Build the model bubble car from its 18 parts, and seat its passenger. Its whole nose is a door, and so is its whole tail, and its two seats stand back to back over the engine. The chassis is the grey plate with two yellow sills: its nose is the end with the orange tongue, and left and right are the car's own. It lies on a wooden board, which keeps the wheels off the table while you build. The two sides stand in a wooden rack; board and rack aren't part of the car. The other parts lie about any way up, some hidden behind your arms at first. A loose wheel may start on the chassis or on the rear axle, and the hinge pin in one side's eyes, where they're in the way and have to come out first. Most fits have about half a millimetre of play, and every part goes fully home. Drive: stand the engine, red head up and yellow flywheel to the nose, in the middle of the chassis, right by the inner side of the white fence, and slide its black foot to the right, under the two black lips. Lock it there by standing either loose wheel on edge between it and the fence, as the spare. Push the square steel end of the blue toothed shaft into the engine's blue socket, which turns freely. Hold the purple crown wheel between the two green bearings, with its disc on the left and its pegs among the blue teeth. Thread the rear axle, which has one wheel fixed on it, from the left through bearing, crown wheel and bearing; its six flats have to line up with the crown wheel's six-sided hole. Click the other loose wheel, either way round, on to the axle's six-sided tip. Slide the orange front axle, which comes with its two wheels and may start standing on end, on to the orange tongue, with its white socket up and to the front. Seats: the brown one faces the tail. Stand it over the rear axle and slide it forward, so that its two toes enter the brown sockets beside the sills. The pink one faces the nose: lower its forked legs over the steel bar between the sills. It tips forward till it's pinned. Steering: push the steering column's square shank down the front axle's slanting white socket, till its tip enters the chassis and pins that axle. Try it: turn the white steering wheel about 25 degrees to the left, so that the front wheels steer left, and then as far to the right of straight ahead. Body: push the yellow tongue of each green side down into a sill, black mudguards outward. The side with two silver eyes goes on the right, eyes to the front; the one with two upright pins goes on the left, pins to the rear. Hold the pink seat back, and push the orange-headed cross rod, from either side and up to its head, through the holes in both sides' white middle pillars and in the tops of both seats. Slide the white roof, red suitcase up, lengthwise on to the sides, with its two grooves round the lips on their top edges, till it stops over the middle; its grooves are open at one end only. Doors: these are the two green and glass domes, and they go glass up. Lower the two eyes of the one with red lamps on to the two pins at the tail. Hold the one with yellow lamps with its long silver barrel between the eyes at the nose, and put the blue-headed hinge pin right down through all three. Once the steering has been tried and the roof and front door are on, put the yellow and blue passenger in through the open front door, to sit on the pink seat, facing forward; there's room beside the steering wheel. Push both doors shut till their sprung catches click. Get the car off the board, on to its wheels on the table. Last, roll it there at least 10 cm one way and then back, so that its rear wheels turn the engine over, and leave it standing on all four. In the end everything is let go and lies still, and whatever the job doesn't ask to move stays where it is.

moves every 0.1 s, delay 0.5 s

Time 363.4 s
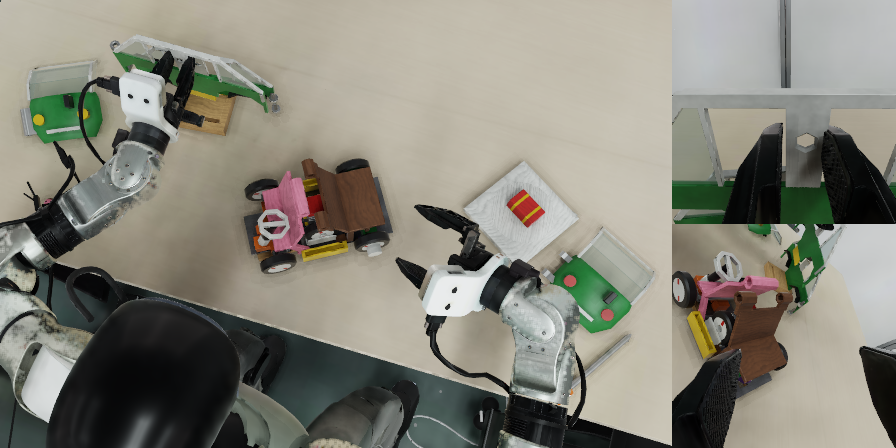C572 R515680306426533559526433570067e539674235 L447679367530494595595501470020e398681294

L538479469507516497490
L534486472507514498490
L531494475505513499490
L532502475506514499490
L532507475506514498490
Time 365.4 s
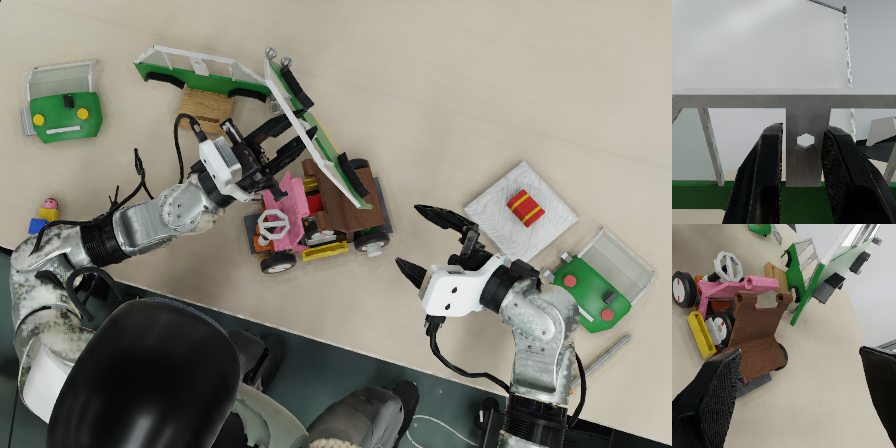C572 R515680306426533559526433570067e539674235 L489663333580460545553511416020e409689298

L502503499
L502503499
L502503499
L502502499
hold
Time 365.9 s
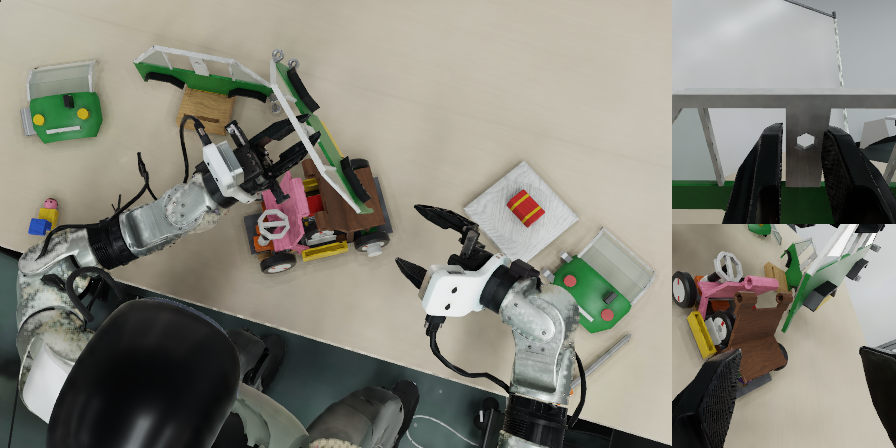C572 R515680306426533559526433570067e539674235 L489665333581458541550513414020e410691297

hold
hold
hold
R495496502502502507500
R489492504505504514500
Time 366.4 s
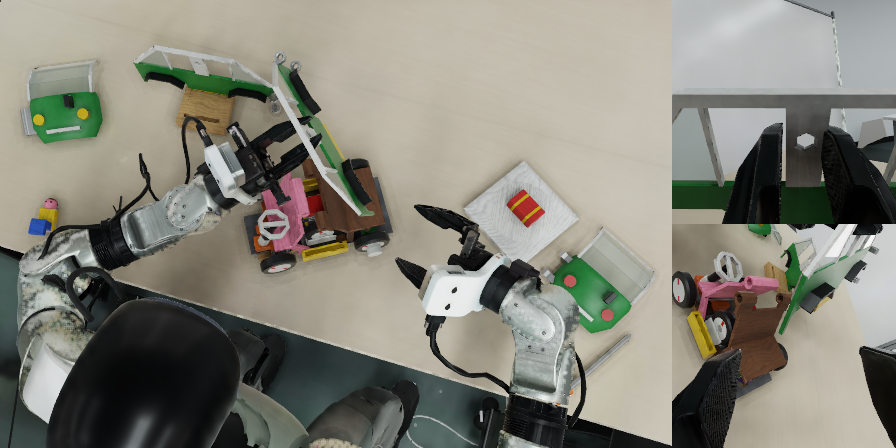C572 R515680306426533559526433570067e539674235 L490665332581458540549513414020e410691297

R483488506507506519492
R481485506508506520492
R480484507508507520484
R480483507508507520487
R479484507507506520485
R479485506507506520490
R479487506507506519494
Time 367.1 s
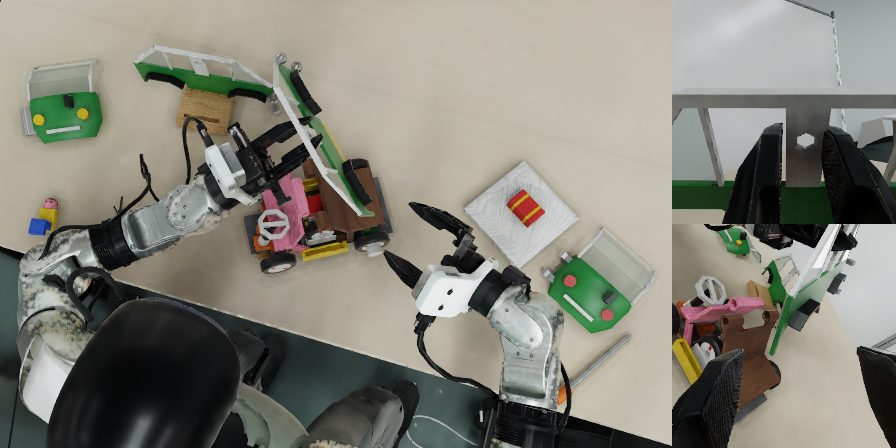C572 R512678308426518565540435565062e538677233 L490665332582459540549513414020e410691297

R479489506506506519500
R480491505506506518500
R481493504506506518500
R486497502504503511500
R491500501501501504500
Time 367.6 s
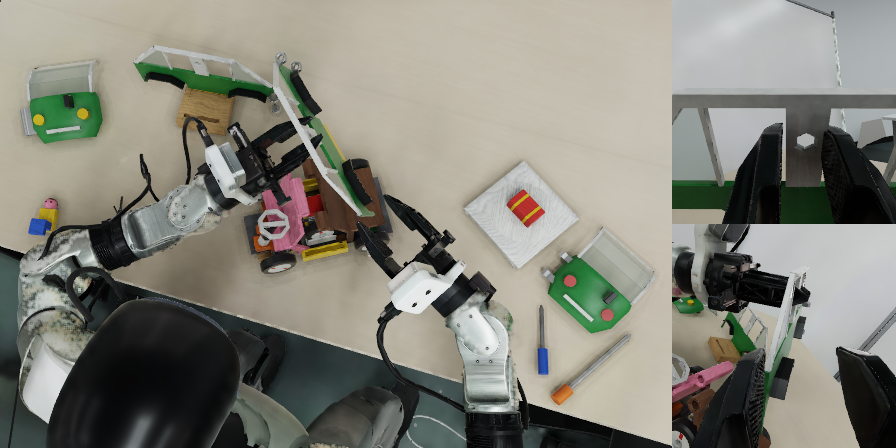C572 R504670311433487573567445551040e535684232 L490665332581459540549513414020e410691297

R495502500
R495502499
R495502499
R495502499
R496501499
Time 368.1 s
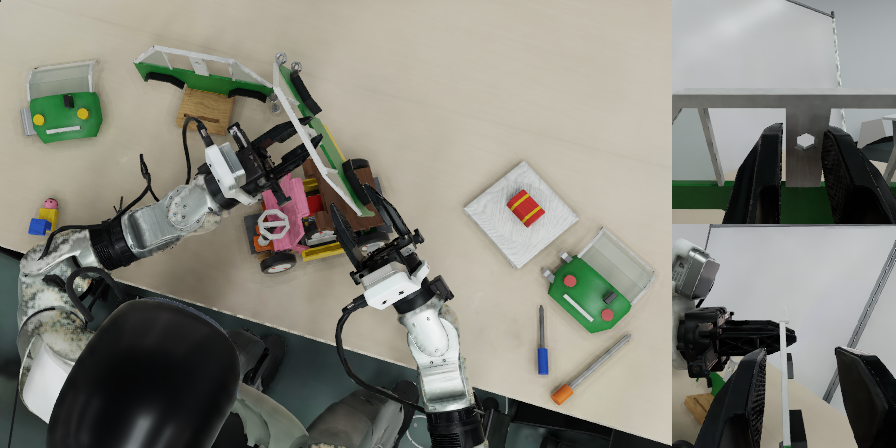C572 R498666313446465577583460540039e530692233 L490665332581459540549513414020e410691297

R498500499
hold
hold
hold
R495498507500500499486
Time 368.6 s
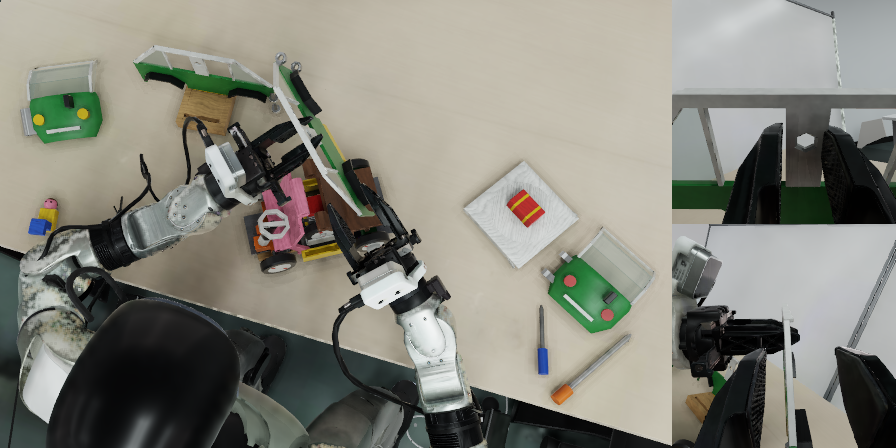C572 R497666313446465577583460540039e530692233 L490665332581459540549513414020e410691297

R491496513501500498486
R492496511500500498493
R495499510
R495499510
R496497507
R496498507
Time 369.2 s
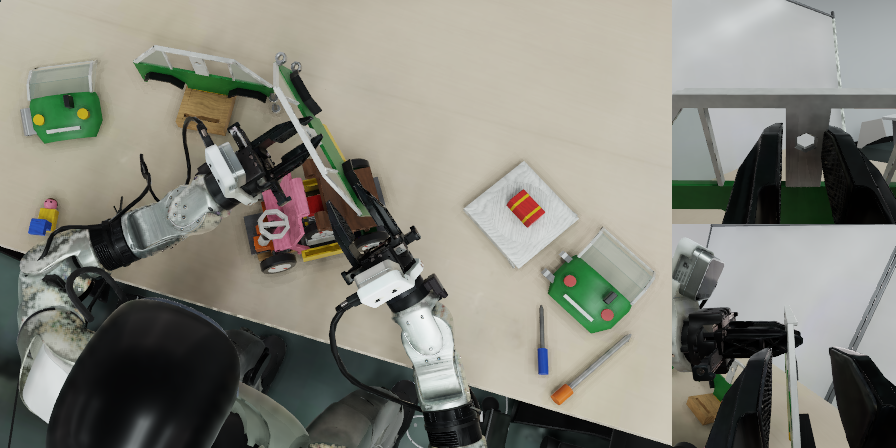C572 R496665314445465576582460540029e530692234 L490665332581459540549512414020e410691297

R497498507
R496497508
R497498507
R497498508
R497498508
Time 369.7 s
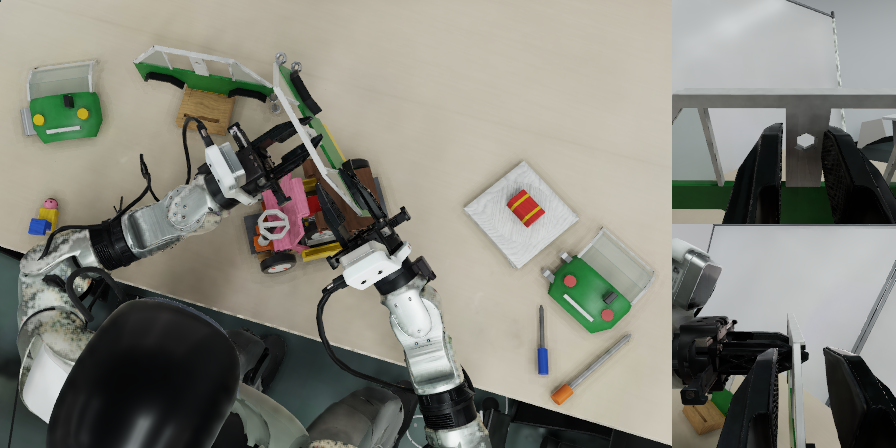C572 R493664318445466576581459541026e530692240 L490665332581459540549512414020e410691297

R498499506
R500500503500501499475
R501499502500500499475
R501499501501500500489
R500499501501500500494
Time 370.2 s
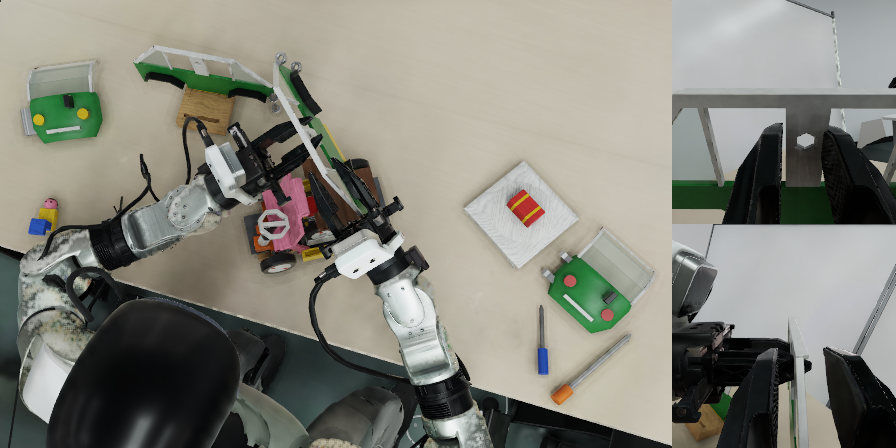C572 R490663321445466576581459541026e530692243 L490665332581459540549512414020e410691297

R500499501501500500494
R500499500500500499494
hold
hold
hold
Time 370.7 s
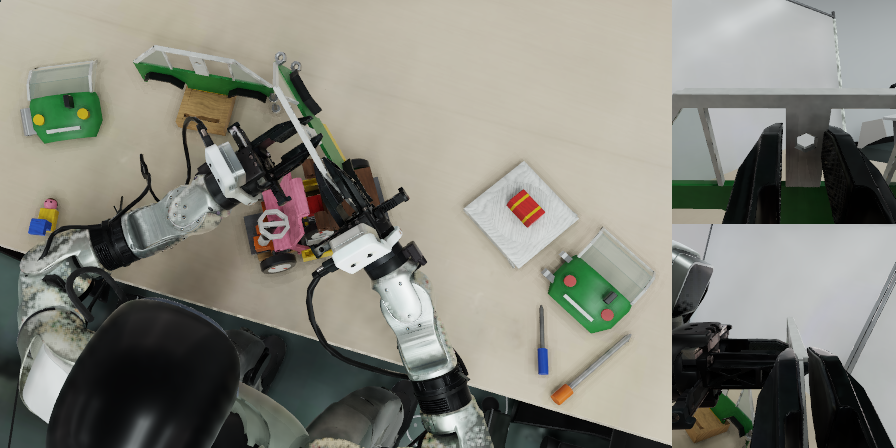C572 R490663322445466577582459540007e530692244 L490665333581459541549512414020e410692297

hold
L500500500500501500514
L500500500500501500511
L500500500500500500508
R500497499 L498500502
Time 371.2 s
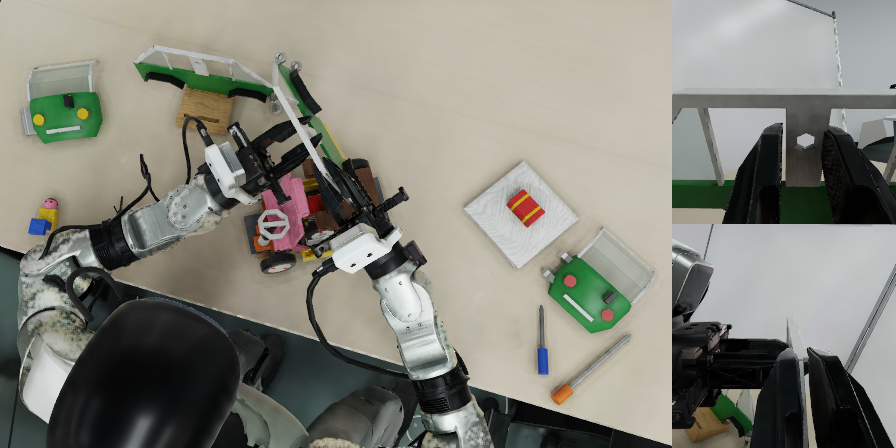C572 R490662322445467577581458540007e530692245 L490665333581458541550512414020e410692297

R500498499 L499500502
R501498500
hold
hold
hold
hold
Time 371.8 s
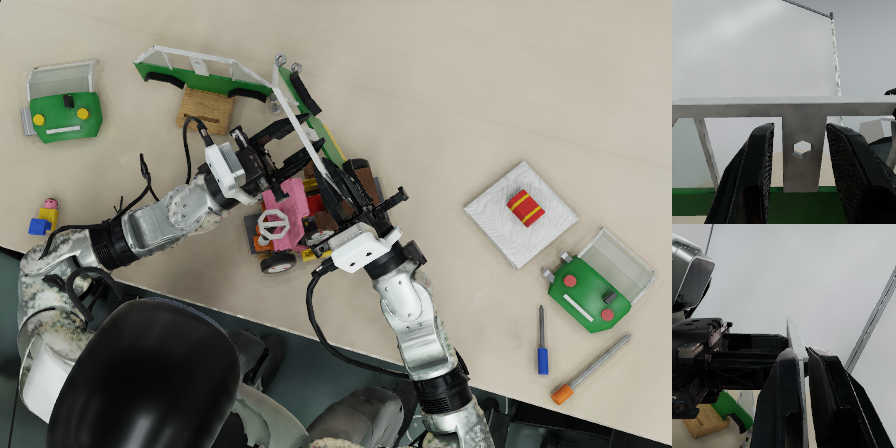C572 R490663322445468577581458541007e530692245 L490665332582458540549512414029e410691297

hold
L493504496
L487506494
L485505491
L491500493
L493500493
L494501494
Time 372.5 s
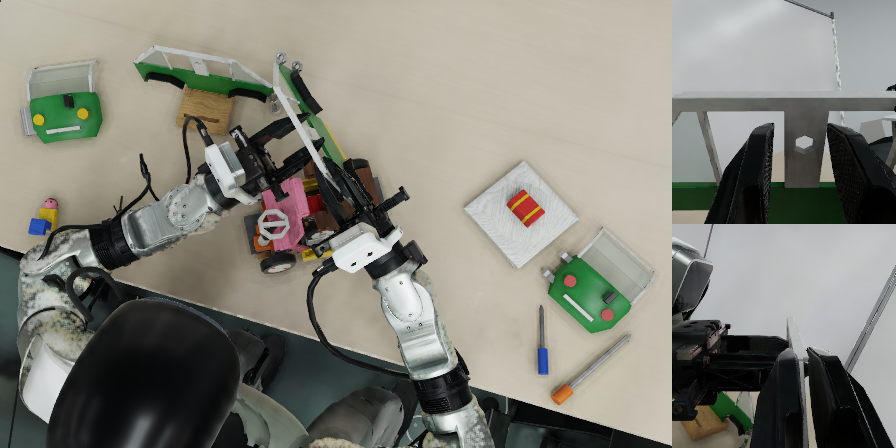C572 R490663322445467577581458540007e530692245 L490666332582459541549512414029e410691297

L493502493
L493501494
L493501494
L493502494
L495501495
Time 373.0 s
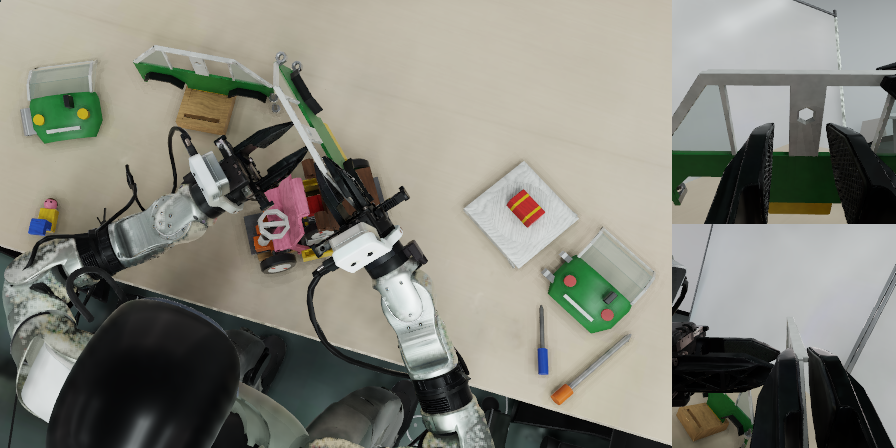C572 R490663322445467577581458540007e530692245 L485668331581459542550511414029e406692293

L497500496
L499499497
L500500497
L500500497
L500500497
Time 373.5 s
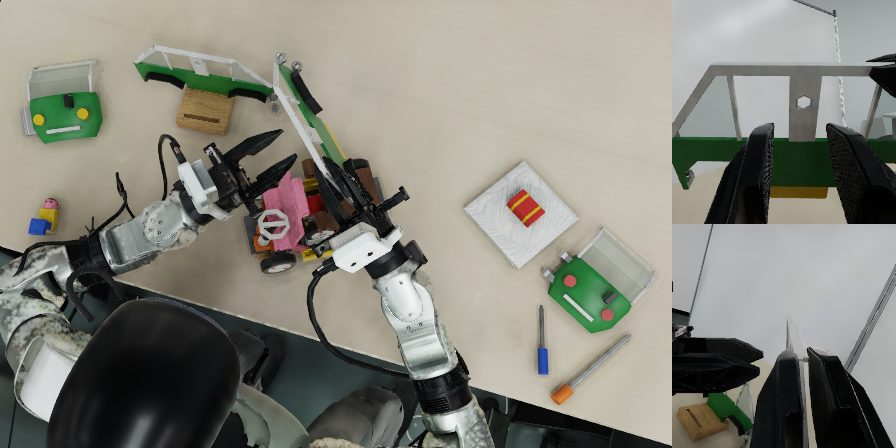C572 R490663322445467577581458540007e530692245 L482670329581459542550511414029e403692291

hold
hold
hold
hold
L487497506
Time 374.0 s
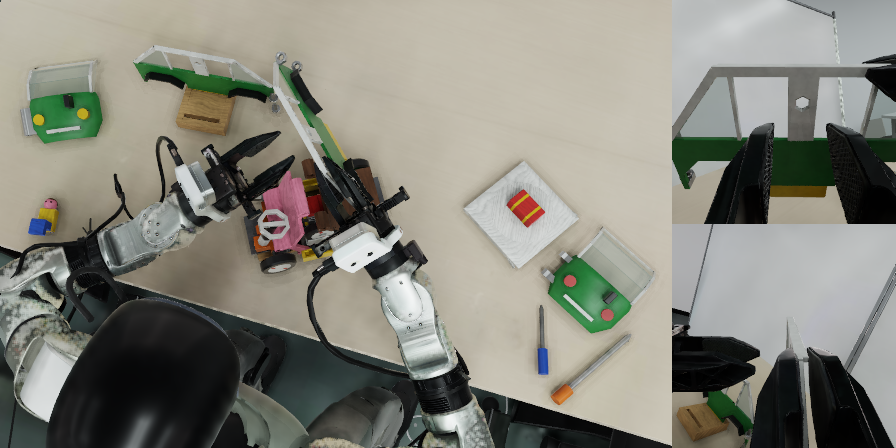C572 R490663322445467577581458540007e530692245 L481669329581458541550512414029e402691291

L473493511
L475492512
L474490513500499499500
L469489515
L464489518500499501500
L466487517
L470488515
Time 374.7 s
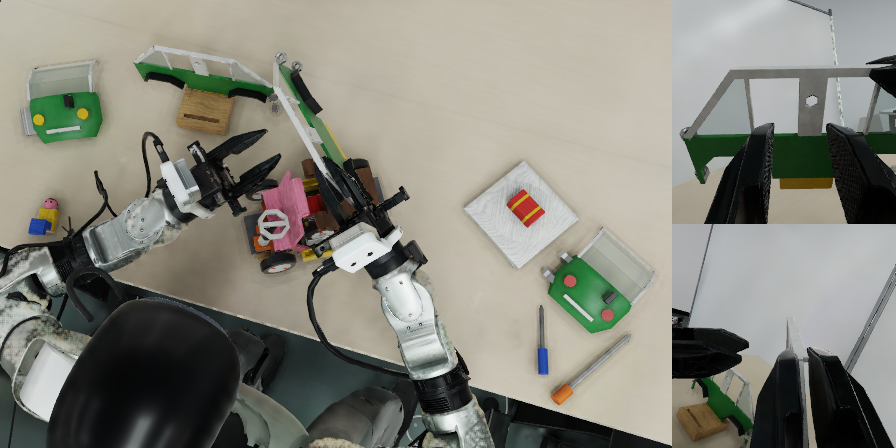C572 R490663322445467577581458540007e530692245 L476669330582459540548514414029e398688290

L474490514
L478491512500498499500
L484494509
L486495508
L487495508
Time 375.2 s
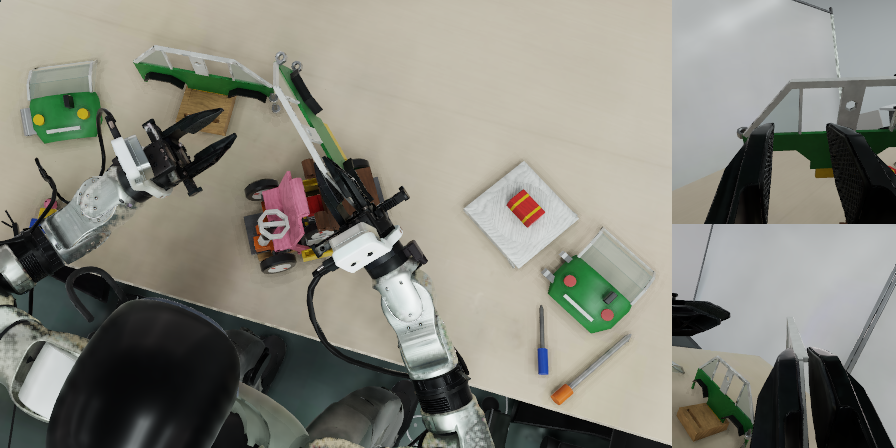C572 R490663322445467577581458540007e530692245 L464666335584461539547515413029e392681287

L487495509
L488496508e499501497
L489497507e499502497
L489497508
L489496508
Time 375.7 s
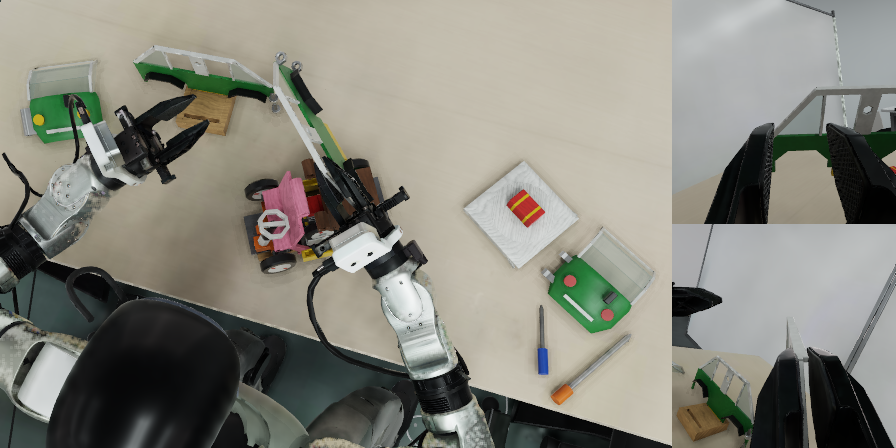C572 R490663322445467577581458540007e530692245 L457663337583461539547515413029e390678285

L491498507
L494499505
L496499504
L496499504
L496499504
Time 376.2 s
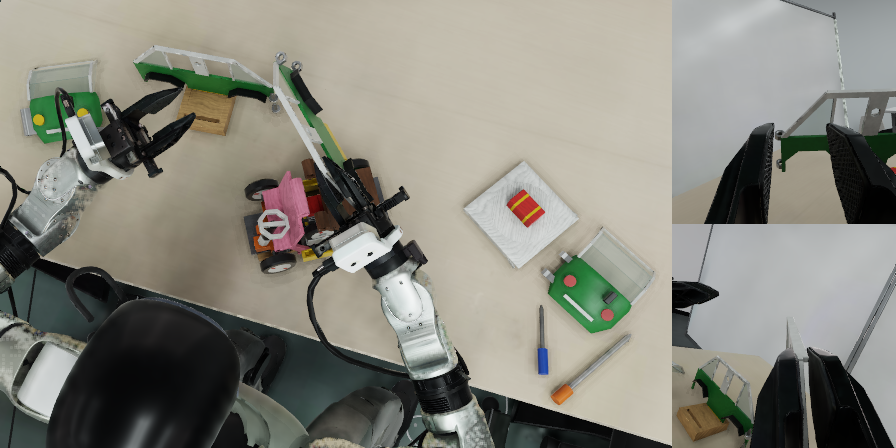C572 R490663322445467577581458540007e530692245 L453662339583460539547515413029e389677285

L496499504
L497499504
L498500502
hold
hold
hold
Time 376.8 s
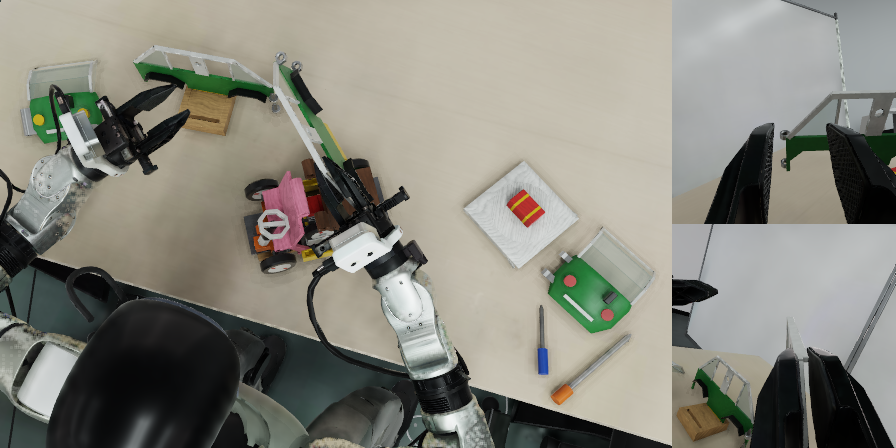C572 R490663322445467577581458540007e530692245 L452662339583460539548515413029e389677284

hold
R497499493498495495494
R495498486495490490494
R493497480493486487494
R493497479493486487494
R495498486495491492494
R496498488496492493494
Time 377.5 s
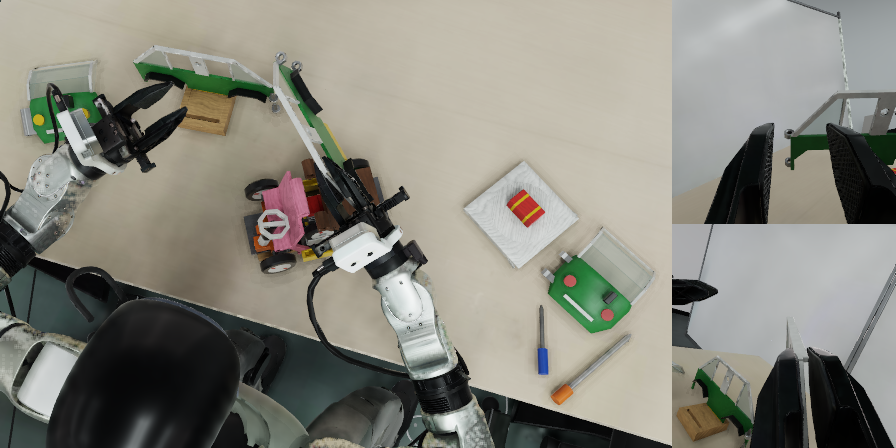C572 R490663322444468576581457541007e530691244 L451662340583460540549514414029e389677284

R496498488495492493494
R498498488495492492494
R498499491496494495494
R499500493497495495494
R499500493497495494494
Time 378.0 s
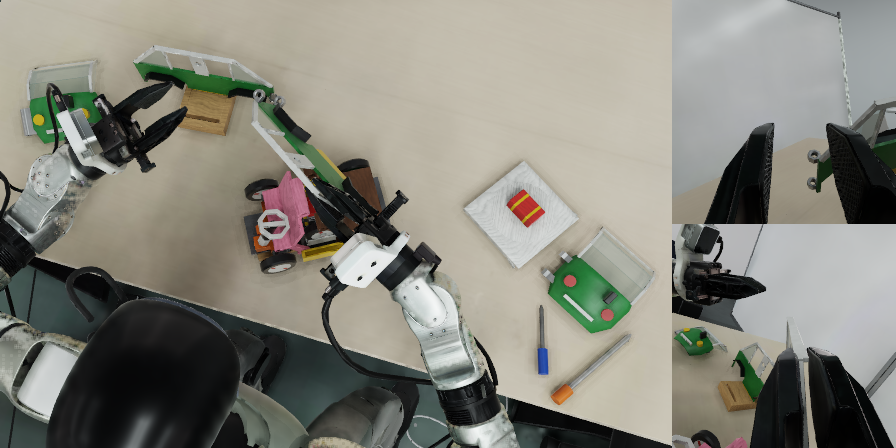C572 R487662314426485566563449559007e536683242 L451662340583460540549514414029e389677284

R500500493496495493494
R500500493496495494494
R501500495496496495494
R502500498497499498494
R504501501
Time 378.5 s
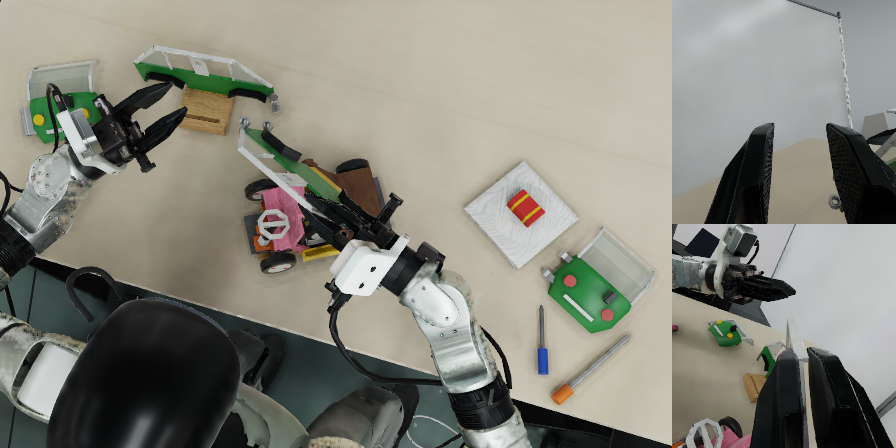C572 R486661310419495558551446567007e538679241 L451662340583460540549514414029e389677284

R504501501
R503501501
R503501502
R502501501
R502501501
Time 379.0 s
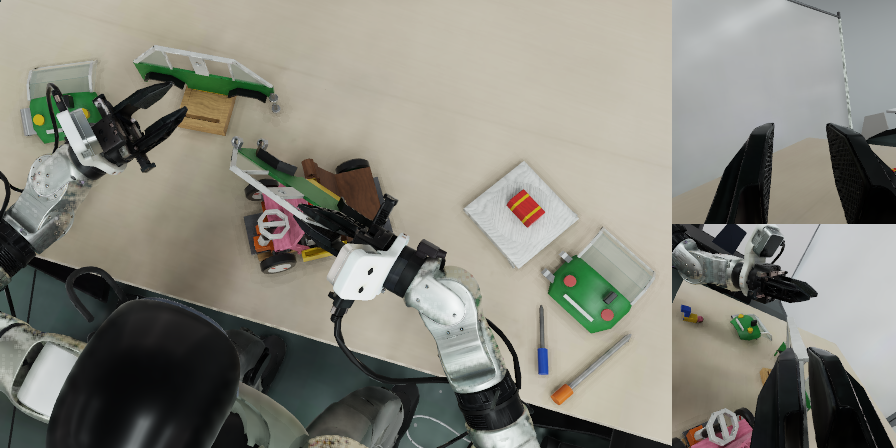C572 R485660307415503552542445572007e539675241 L451662340583460540549514414029e389677284

hold
hold
hold
hold
hold
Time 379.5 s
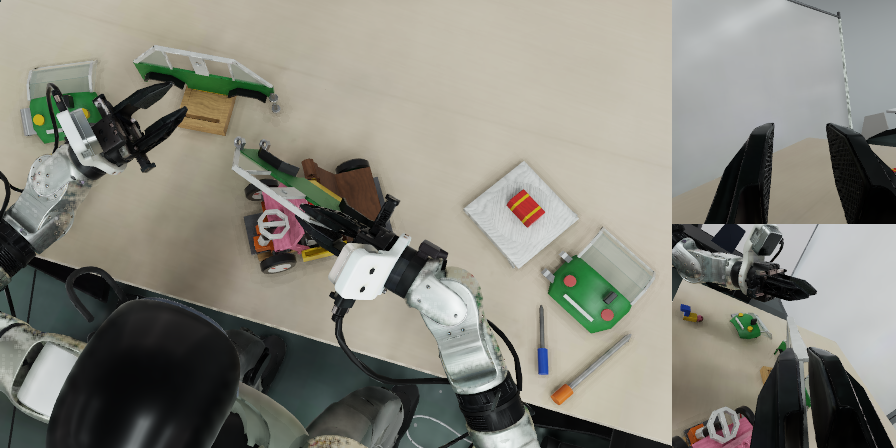C572 R485661307415504552542446573007e539675241 L451662340583460540549514414029e389677284

L503496497504505506500
L506493494507510512500
L509491490508512515500
L511493487507512516500
L514494483507512516500
L516495481507512516500
L518497478507513516506
L520499476508513517506
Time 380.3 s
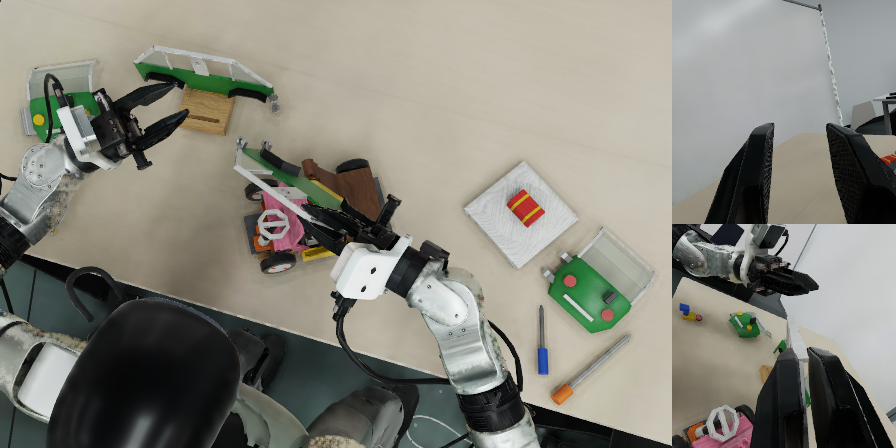C572 R485661307415504553543446572007e539675241 L453660338589466531540524412029e389674286

L520503476507513517505
L519507476507513518500
L512508485503508512500
L510509488503507512500
L511508488504507512500
